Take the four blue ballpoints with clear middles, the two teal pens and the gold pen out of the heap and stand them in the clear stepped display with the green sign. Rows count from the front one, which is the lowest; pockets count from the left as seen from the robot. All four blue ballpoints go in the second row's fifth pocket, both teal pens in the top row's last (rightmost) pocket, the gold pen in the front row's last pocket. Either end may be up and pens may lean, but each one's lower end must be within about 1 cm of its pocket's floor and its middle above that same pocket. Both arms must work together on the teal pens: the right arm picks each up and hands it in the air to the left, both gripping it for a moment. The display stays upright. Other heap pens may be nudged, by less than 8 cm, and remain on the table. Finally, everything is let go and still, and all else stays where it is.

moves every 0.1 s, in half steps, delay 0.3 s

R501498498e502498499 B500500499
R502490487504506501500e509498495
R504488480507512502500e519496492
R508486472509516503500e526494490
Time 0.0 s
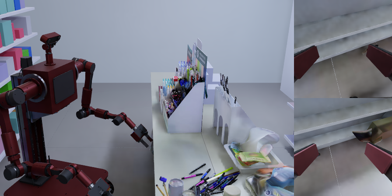C520 R457787603571567479470501404092e329749636 L502799806570568477470499405092e377751851 E500526

R508484464512520505500e536490487
R508480458514524504500e540488486
R509476453516528505500e547484481
R504472446519534507500e554480479
R502466445521540506500e559478480
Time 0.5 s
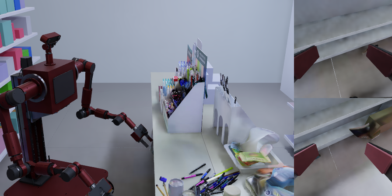C520 R458786596564572475456508411092e336747633 L502799806570568477470499405092e377751851 E500526

R499460444521544506500e562472479
R497454442521548506500e564468476
R491450442523554506500e566464476
R485444446523556506500e566460476
R483436451522560504500e566456476
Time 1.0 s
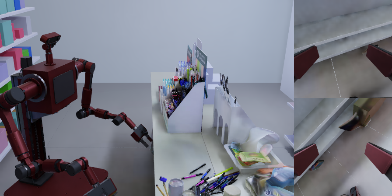C520 R457779583547583468424518437092e351741629 L502799806570568477470499405092e377751851 E500526

R480430456521564502500e566452476
R474426462520566502500e564448476
R470420470520566502500e562444477
R470420476520566502500e560442477
R468418485517568501500e556440479
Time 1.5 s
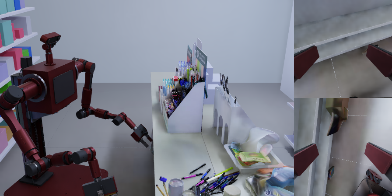C520 R451765571522591465402521495092e369729623 L502799806570568477470499405092e377751851 E500526

R467414494515568502500e552438480
R467414502513564502500e549438483
R466414506513564502500e545438482
R470418511513560502500e539440484
R471422515511554503500e535442485
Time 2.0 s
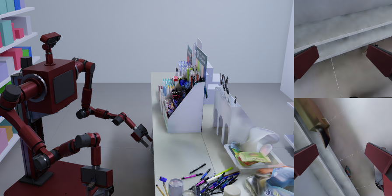C520 R442744567498596473419514557092e383714618 L502799806570568477470499405092e377751851 E500526

R474426518509550503500e529446487
R477432520509546501500e524450490
R481438519509542501500e520456492
R484446517507534502500e516462491
R486456515504526501500e512470492
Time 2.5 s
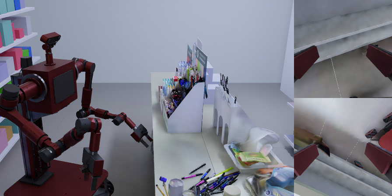C520 R434725572484598487458505590092e392700615 L502799806570568477470499405092e377751851 E500526

R491468511504520501500e507480496
R495480506502512499500e505484496
R499490503e501494497
R500494500
R500494500
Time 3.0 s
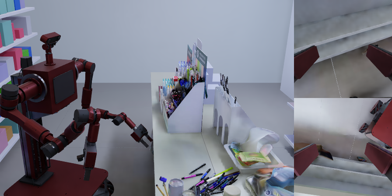C520 R431716575479598494478501598092e395693613 L502799806570568477470499405092e377751851 E500526

R500496500
R500496500
hold
R500486500 L491492497
R499474498 L481486493
R501470497 L477486493
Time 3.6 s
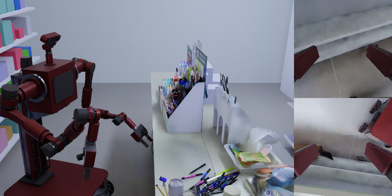C520 R431716575479598495479501598092e396692613 L502799806570568477470499405092e376751850 E500526

R500470500 L477484493
R500470500 L477484493
R500470500 L477484493
R500476500 L484488495
R500476500 L484488495
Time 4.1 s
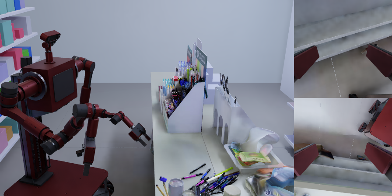C520 R431709575480598495480501598092e396687613 L497796804570568477470500405092e372747849 E500526

R500472500 L481484493
R500470500 L479484492
R500470500 L477484493
R500470500e505466511 L477484493
R500470500e505466511 L477484493
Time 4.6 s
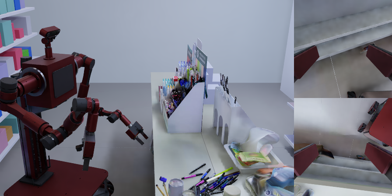C520 R431702575480598495480501598092e396680613 L492792803570568477470500405092e367741847 E500526

R501478502 L484486496
R500478500 L484488496
R500474500 L479486494
R500470500 L477482493
R500468500 L477484493
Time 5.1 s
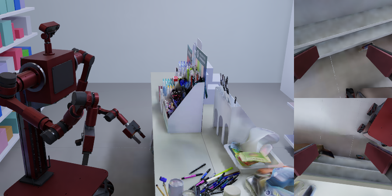C520 R431696575479598495480501598092e397673614 L487789801570568477469500405092e361733844 E500526

R500470500 L477484493
R500470500 L477484493
R500478500 L484488495
R500490500 L493494498
hold
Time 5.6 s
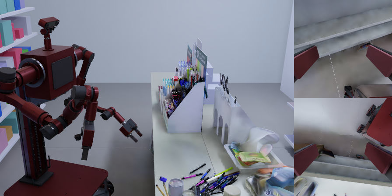C520 R431689575479598495480501598092e397667614 L481784799570568477469500405092e356727842 E500526

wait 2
L513478496e510500497
L541424491497496497500e532504494
L564368484492494494500e554508492
L565342480490498495500e566508490
L545358482490500495500e562506491
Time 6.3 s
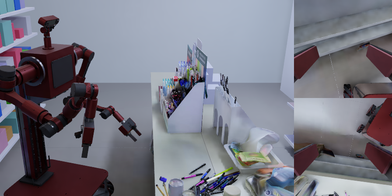C520 R431687575480598495480501598092e397665614 L484777798571567478471499404092e358725841 E500526

L526402488493500496500e542502493
L509462495e518500497
L502492499
hold
hold
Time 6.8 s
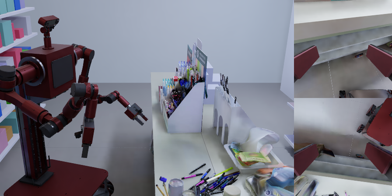C520 R431687575480598495480501598092e397665614 L494748794574562474473492404092e370726838 E500526

hold
L507488496e510500499
L526456484493502498500e536500495
L549412468486504494500e567498492
L563366453480508489500e598494486
L566328444478512488500e622484483
L560292436476516484500e647470482
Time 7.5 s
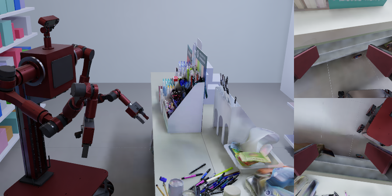C520 R431687575480598495480501598092e397665614 L499739791574560469471488405092e379725837 E500526

L542272433478522482500e655454482
L516262436481528481500e659438480
L491260442489532476500e657420481
L465272454494534475500e648408486
L444294467498532473500e632400489
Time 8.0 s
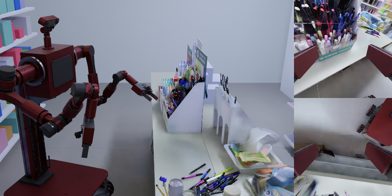C520 R431687575480598495480501598092e397665614 L510684774573541445451475416092e414716833 E500526

L433322479504528474500e615398492
L431354488509526474500e596400493
L438388496509520476500e574412496
L453422502507514481500e550434499
L473454502505508488500e529458499
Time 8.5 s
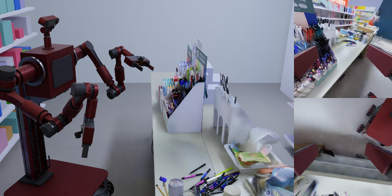C520 R431687575480598495480501598092e397665614 L495633765561526425425490435092e446694830 E500526

L490482501e513482500
L498496501
hold
hold
hold
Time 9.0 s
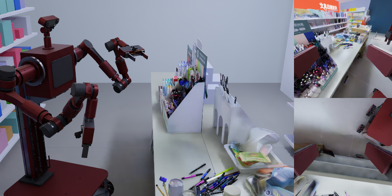C520 R431687575480598495480501598092e397665613 L489623765558523422420500440092e455682830 E500526

B504497503
B508494507
B512491511
B515490513
B516489513
B516489514
B516489514
B516489515
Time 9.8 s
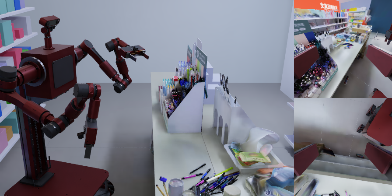C520 R436687574480598495478501598092e401665611 L491623765560523423421500439092e456682829 E500526

B516489515
B516489515
B516489515
B516489514
B516489514
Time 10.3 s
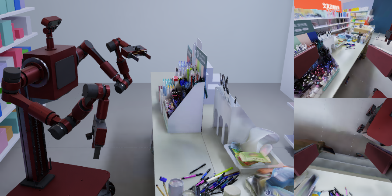C520 R446687572480598494475501597092e410665609 L494623765562523425423500436092e458682828 E500526

B516489515
B516488515
B516488515
B516488515
B516489514
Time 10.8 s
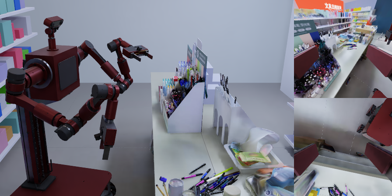C520 R456687571481598493472501596092e418665607 L498623766564523427425500434092e459682827 E500526

B516489514
B516489514
B516489515
B516489515
B516489515
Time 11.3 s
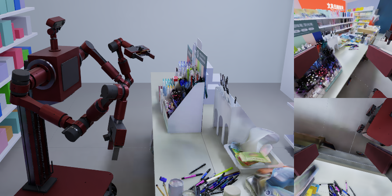C520 R466687570481598493468501595092e427665605 L501623766567523429427500431092e460682826 E500526

B516489515
B516489515
B516489515
B516489514
B516488514
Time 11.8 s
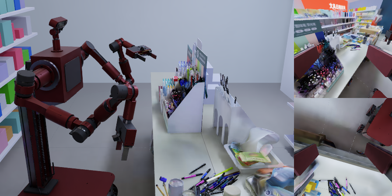C520 R476687570481598492465501594092e436665603 L504623767569523432430500429092e462682825 E500526

B516488514
B516488514
B516489515
B515489515
B515489515
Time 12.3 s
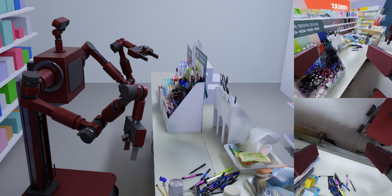C520 R485687570481598491462501593092e445665601 L508623767571523434432500427092e463682825 E500526

B515489515
B516489514
B516489514
B516489514
B516488515
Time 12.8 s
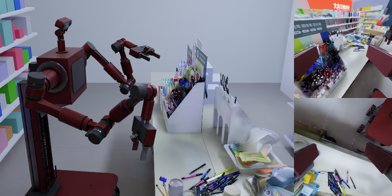C520 R495687570482598491459501591092e454665600 L511623768574523437435500424092e465682824 E500526

B516488515
B516488515
B516489515
B516489514
B515489514
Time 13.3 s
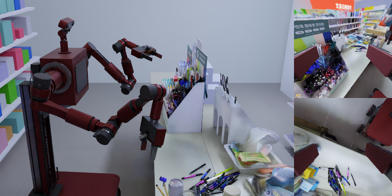C520 R505687571482598490456501590092e463665599 L514623769576523439437500422092e466682824 E500526

B515489514
B515489515
B516489515
B516489515
B516488515
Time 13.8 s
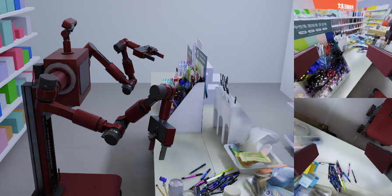C520 R515687572482598490453501588092e472665599 L518623770578523441440500420092e468682823 E500526

B516488514
B516488514
B516489514
B516489515
B515489515
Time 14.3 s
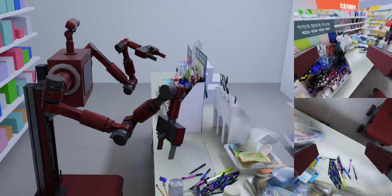C520 R525687573483598489450501587092e481665599 L521623772580523444443500418092e469682823 E500526

B515489515
B515488515
B516488515
B516488514
B516489514
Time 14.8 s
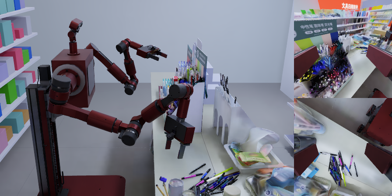C520 R535687575483598488447501585092e490665599 L524623773581523447445500416092e471682822 E500526

B516489514
B515489514
B515489515
B515488515
B516488515
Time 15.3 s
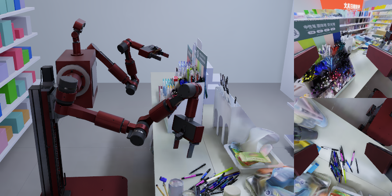C520 R545687576483598488445501583092e499665599 L527623774583523450448500415092e472682822 E500526

B516488515
B516489515
B516489514
B515489514
B515489515
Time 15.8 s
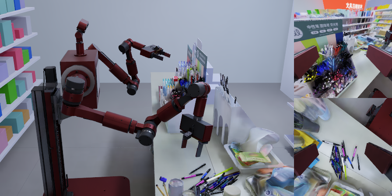C520 R554687579484598487442501581092e508665600 L530623776585523452451500413092e474682821 E500526

B515488515
B516488515
B516488515
B516489514
B516489514
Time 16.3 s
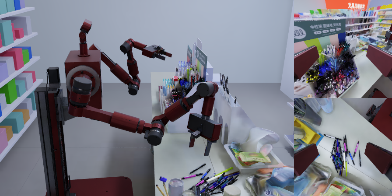C520 R564687581484598487439501579092e517665601 L533623778586523455454500411092e475682821 E500526

B515489514
B515489514
B515488515
B515488515
B516488515
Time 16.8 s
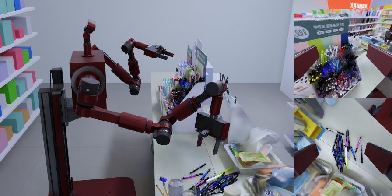C520 R574687584485598486437501577092e526665602 L537623779588523458457500410092e477682821 E500526

B516488515
B516489514
B511492510
B507494506
hold
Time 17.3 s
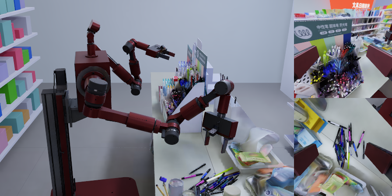C520 R583687587485598486434501575092e534665603 L540623781589523461460500408092e479682821 E500526

hold
hold
hold
hold
R505520495502498499500e495510497
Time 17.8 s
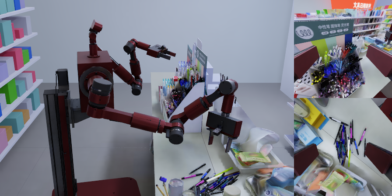C520 R586687588485598486433501574092e536668603 L541623782589523462461500408092e479682821 E500526

R520572486505490495500e482540488
R532630477510484492500e467570476
R533664471515484489500e454586469
R525666473515490487500e447586465
R514644476513494487500e448574469
R504592484510498492500e464546479
R499534494e485516492
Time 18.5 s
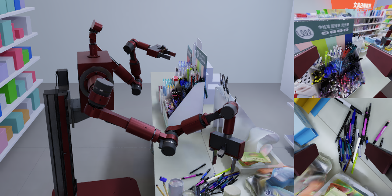C520 R594720583496600495425501566092e530680599 L540623782590523462461500408092e479682821 E500526

R500506498
hold
hold
hold
R500498500500500500460
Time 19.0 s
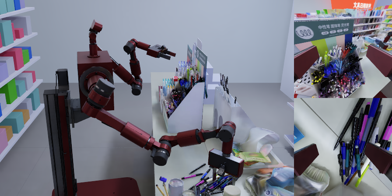C520 R594732581499600499424500565092e524688595 L541623782590523462461500408092e479682820 E500526

R500498500500500500460
R500500500500500500460
R500500500500500500463
R500498500500500500483
hold
hold
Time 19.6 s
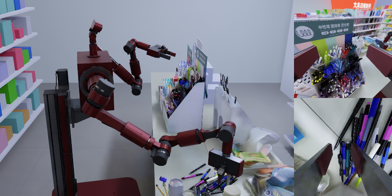C520 R594732581499600499424500565023e524688595 L541623782590523462461500408092e479682820 E500526

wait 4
R500504502
R501506502
R501506504498500501500
R501506504
R501506504
R500506502
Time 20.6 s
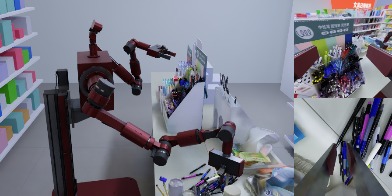C520 R594733581499600499425500566019e524688595 L541623782590523462461500408092e479682820 E500526

R500506502498500501500
R501506504
R501504504
R501506502500502502500
R501506502
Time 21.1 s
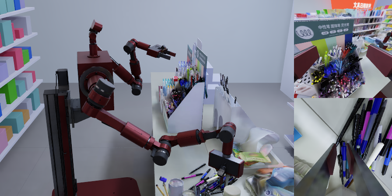C520 R594734582498600498425500566019e524689596 L541623782590523462461500408092e479682820 E500526

R501504504
R499504504
hold
hold
hold
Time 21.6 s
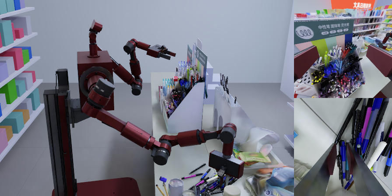C520 R595736583497600497425500566019e524688596 L541623782590523462461500408092e479682820 E500526

hold
R500502500498500500491
R500504502498500500491
R500506502
R500506502
R497506503
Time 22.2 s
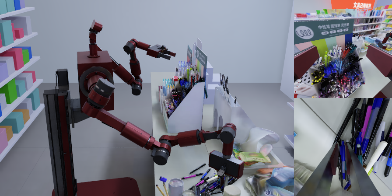C520 R595736583497600497425500566011e523689597 L541623782590523462461500408092e479682820 E500526

R497506503
R500506502
R500506500
R500506500
R500508500
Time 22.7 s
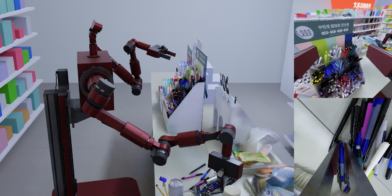C520 R594738584497600497425500566010e523690597 L541623782590523462461500408092e479682820 E500526

R500504500
hold
hold
hold
hold
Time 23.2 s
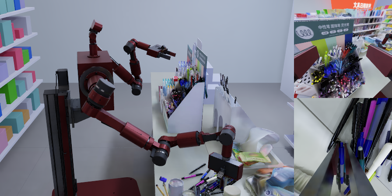C520 R594739583498600496425501566010e522690597 L541623782590523462461500408092e479682820 E500526

R500502500
R500504500
hold
hold
hold
hold
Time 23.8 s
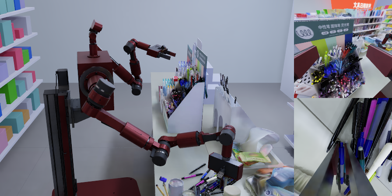C520 R594739583498600496425501566010e522690597 L541623782590523462461500408092e479682820 E500526

hold
hold
hold
hold
hold
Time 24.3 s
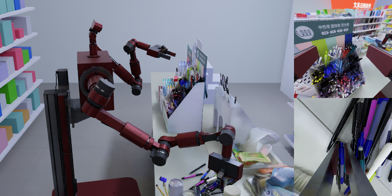C520 R594739583498600496425501566010e522690597 L541623782590523462461500408092e479682820 E500526

hold
hold
R500500500500500500489
R500500500500500500489
R500500500500500500492
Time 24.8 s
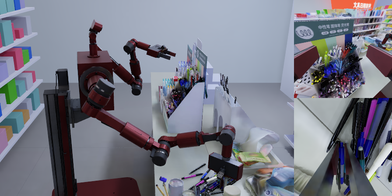C520 R594739583498600496425501566010e522690597 L541623782590523462461500408092e479682820 E500526

R500500500500500500492
R500500500500500500492
hold
R493470486e504494493
R471408458e510486474
R450368443e513480462
